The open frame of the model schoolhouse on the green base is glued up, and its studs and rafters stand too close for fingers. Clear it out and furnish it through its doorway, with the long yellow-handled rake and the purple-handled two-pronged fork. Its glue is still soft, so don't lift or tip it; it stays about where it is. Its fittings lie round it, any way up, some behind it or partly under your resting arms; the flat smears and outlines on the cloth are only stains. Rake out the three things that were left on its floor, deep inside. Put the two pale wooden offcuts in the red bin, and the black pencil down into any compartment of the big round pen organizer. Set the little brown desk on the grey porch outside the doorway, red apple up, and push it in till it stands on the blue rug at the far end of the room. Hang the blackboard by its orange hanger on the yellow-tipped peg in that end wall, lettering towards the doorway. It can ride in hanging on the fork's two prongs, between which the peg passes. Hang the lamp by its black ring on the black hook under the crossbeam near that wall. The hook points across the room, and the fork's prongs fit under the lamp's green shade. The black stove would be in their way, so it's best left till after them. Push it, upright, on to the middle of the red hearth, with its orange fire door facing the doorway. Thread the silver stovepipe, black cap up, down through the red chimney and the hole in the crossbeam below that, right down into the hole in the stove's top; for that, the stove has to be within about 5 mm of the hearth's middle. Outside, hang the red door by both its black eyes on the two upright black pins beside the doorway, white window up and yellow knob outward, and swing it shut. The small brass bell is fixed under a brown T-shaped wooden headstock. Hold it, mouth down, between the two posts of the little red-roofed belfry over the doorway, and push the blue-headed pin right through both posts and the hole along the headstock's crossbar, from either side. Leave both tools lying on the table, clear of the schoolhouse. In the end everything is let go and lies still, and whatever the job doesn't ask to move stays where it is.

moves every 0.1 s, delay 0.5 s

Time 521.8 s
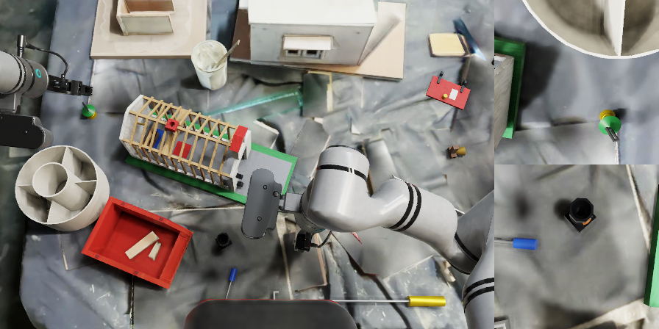C570 R526702291507600501514498599040e569636279 L420685354505592538401500512051e406591273

R503500499499498494490
R503501499499498495490e490487504
R506502499498499492490e486485505
R506500502498499491490
R505501500499498492490
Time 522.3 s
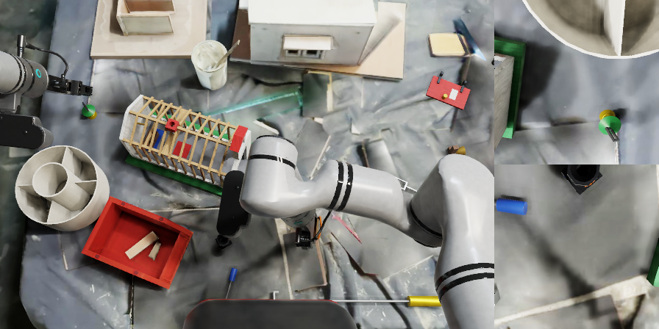C570 R530703292530595498511499599040e557629284 L420685354505592538401500512051e406591273

R502501498499499496490
Re497495501
hold
hold
hold
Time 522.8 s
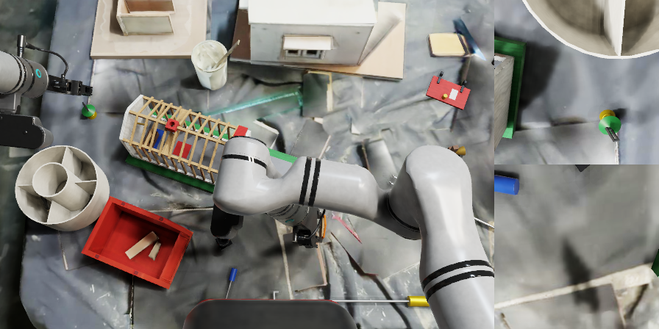C570 R533703292542591497508499600040e551625285 L420685354505592538401500512051e406591273

hold
R500503500
R500506500
R499507499500500501490
R499507499
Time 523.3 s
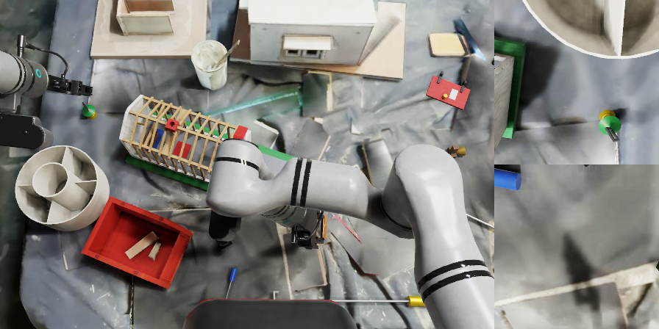C570 R533703292543590497508500600040e549624285 L420685354505592538401500512051e406591273

R499507499e501496502
R499505499e500494502
R499503501
R499505501
R499505501
R499504501
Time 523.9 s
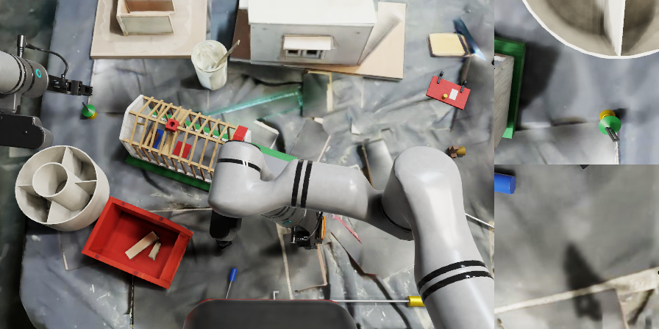C570 R533707292543590496508500600040e549624285 L420685354505592538401500512051e406591273

R499504501
R499504501
R499504501
R499504501
R499504501
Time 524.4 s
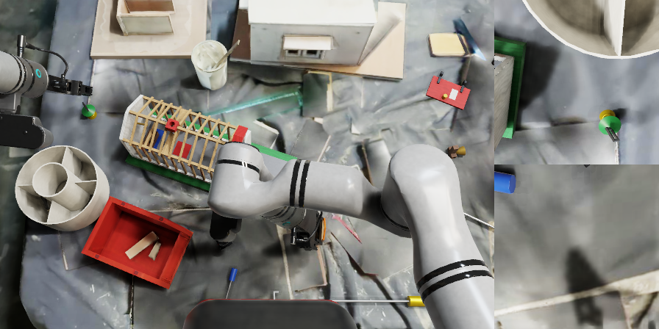C570 R533707292543590496509500600040e549623285 L420685354505592538401500512051e406591273

R499504501
R499504501500500501514
R499504501500500501514
R499503501500500501511
hold
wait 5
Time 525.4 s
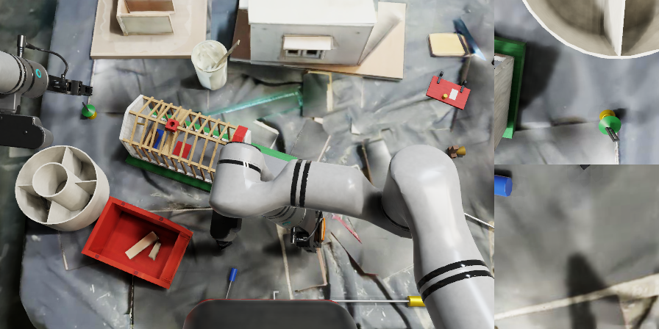C570 R533708292542591496509500600051e548623286 L420685354505592538401500512051e406591273

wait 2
R495491500
R491482500
R490474502
R492471503
R511472504502502502500
R529474503502503505500
R539482502502504506500e556482508
R538491501503505507500e557483503
R537494501502506507500
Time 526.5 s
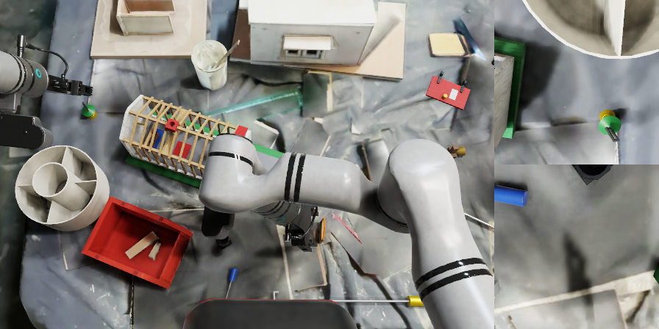C570 R529699292542591496508501600051e551619287 L420685354505592538401500512051e406591273

R538495501502506507500
R537496500503506508500
R537496499503506508500
R538496499502506508500
R538497498502506507500
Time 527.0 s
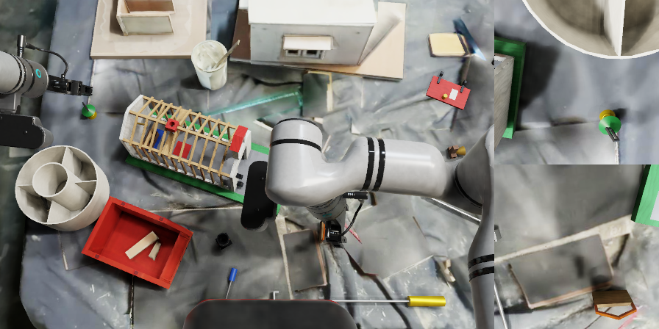C570 R547691292529596497515498599051e575612286 L420685354505592538401500512051e406591273

R538497498503507507500
R538497498503506507500
R540498498502506507500
R539499497502507507500
R539500496502507506500
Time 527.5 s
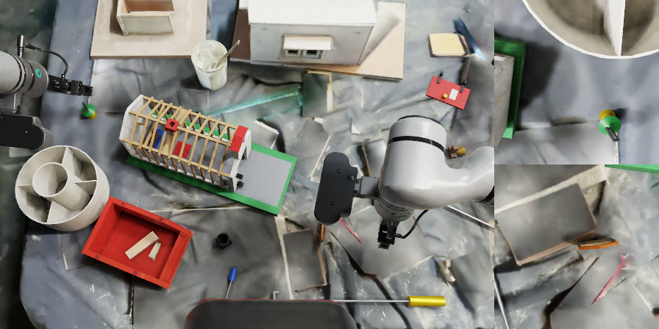C570 R565689291514599499523497597051e601609273 L420685354505592538401500512051e406591273

R539500496501506506500
R538500496501506506500
R538502495501506505500
R538503495501505505500
R537503495501505505500
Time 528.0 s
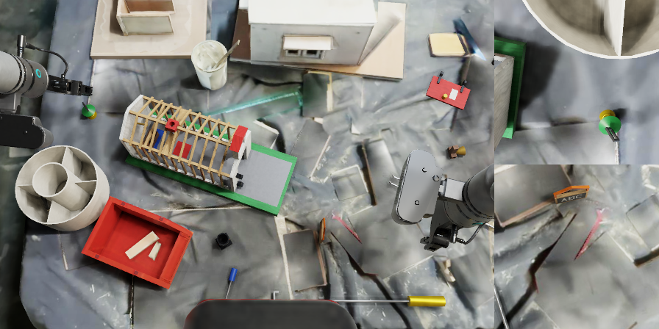C570 R581688291502600503530497595051e618604254 L420685354505592538401500512051e406591273

R536504495501506505500
R536505495501505504500
R535505495501504504500
R535505496501504504500e501511489
R534505496501504505500e500513493
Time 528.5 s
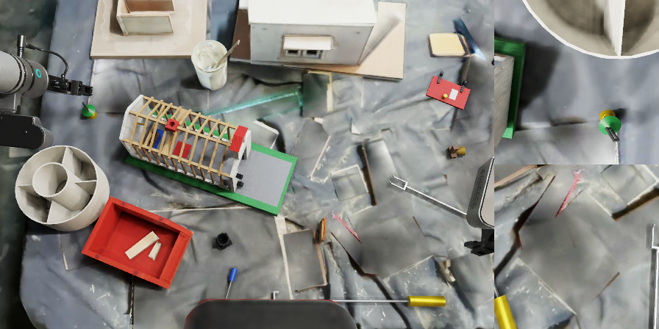C570 R602689289491599506537498593051e624602235 L420685354505592538401500512051e406591273

R529506495500504505500
R517504497500503503500
R513503499501502502500
R515502499501501503500
R515502498500502502500
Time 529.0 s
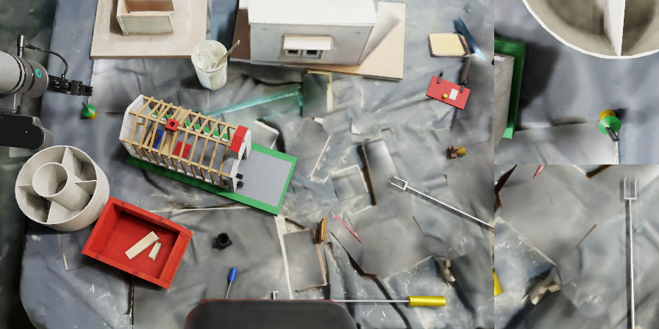C570 R621691287484598509542499591051e625604228 L420685354505592538401500512051e406591273

R510502501500502502500
R508502500
R506501500
R505501500501501502500
R506502500
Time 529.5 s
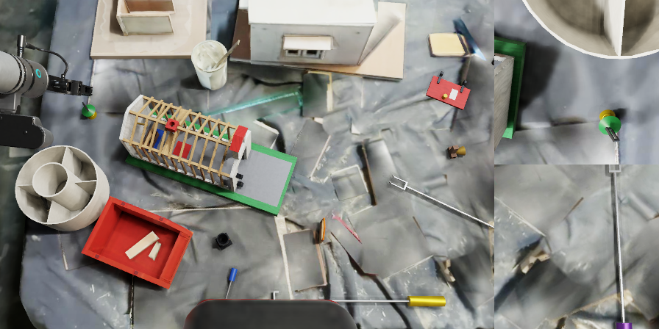C570 R629692285481598510545499589051e625606229 L420685354505592538401500512051e406591273

R506502500
R505501501
R502501500
hold
hold
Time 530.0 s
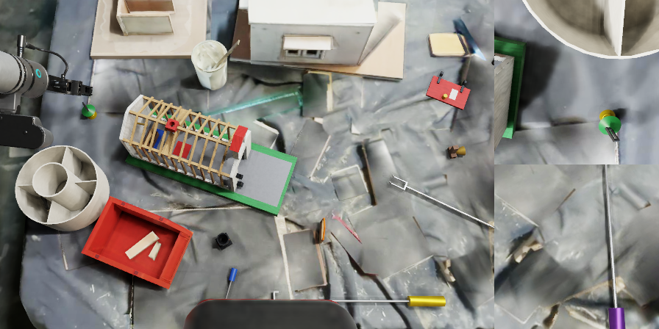C570 R634693285479597511546499589051e625607230 L420685354505592538401500512051e406591273

hold
hold
hold
hold
hold
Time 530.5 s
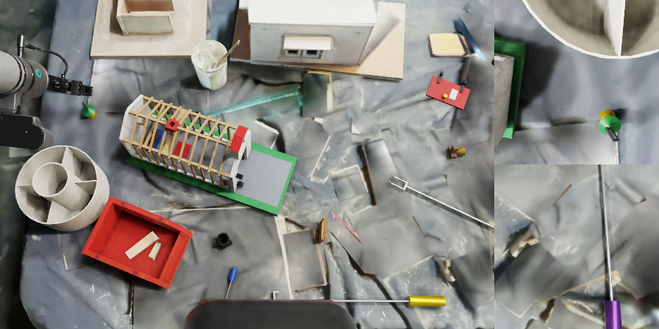C570 R635693285479597511546500589051e624609232 L420685354505592538401500512051e406591273

R496505502502500504478
R493511504503500507478
R488517506505501511486
R485519508506500512500
R489513505503501508500
R491511506502501506500
R492512505503500505500
R491512504502500504500
R494509503502500503500
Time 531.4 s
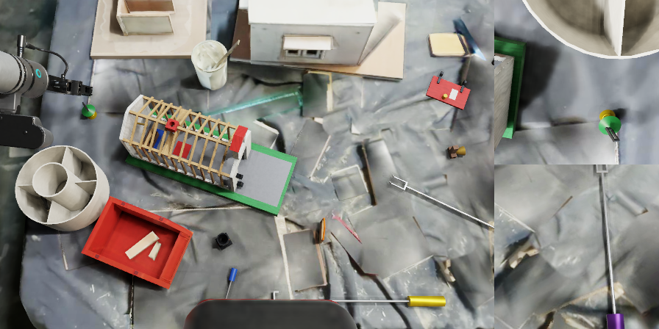C570 R631700287467593517545500589030e623614235 L420685354505592538401500512051e406591273

R495507503
R496506502
R497506502
R498507502
R497508501
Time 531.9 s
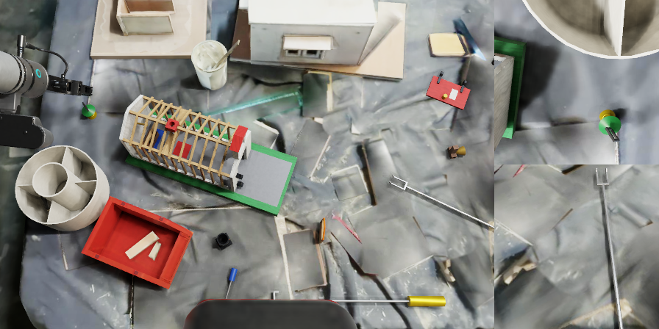C570 R628705289460589521546500589030e621620239 L420685354505592538401500512051e406591273

R498506501
R499503500
hold
hold
hold
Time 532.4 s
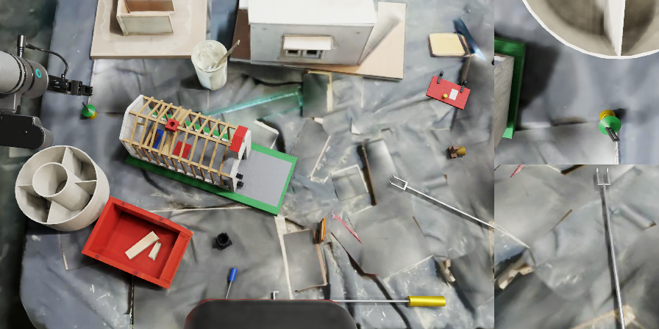C570 R625708290459589521546500589030e620622240 L420685354505592538401500512051e406591273

hold
R501500499500500500470
R501500499500500500470
R500500500500500500483
R500500500500500500484
R500500500500500500484
hold
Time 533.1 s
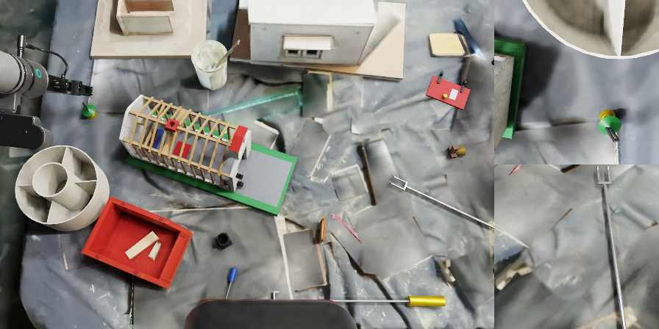C570 R626709290459589521546500589018e621622239 L420685354505592538401500512051e406591273

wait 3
R499489500
R498478500500499500490
R489480498500492500490
R478488496500486500490
R471495494500483500490
R472500493500484500490
R482501495500490500490
R485501497500491500490
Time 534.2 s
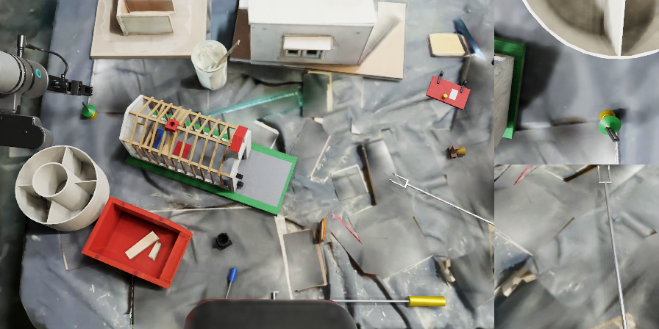C570 R623703290458589519542500591017e621620237 L420685354505592538401500512051e406591273

R485501496500491500490
R484501498500491500490
R490501498500494500490
R491500500
R491500500
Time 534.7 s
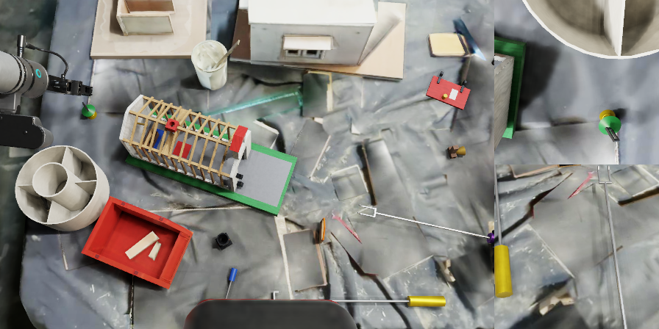C570 R610702287454589508517500598018e622620236 L420685354505592538401500512051e406591273

R492500500500499500490
R493500500
R493500501500498500490
R493500500
R494500501
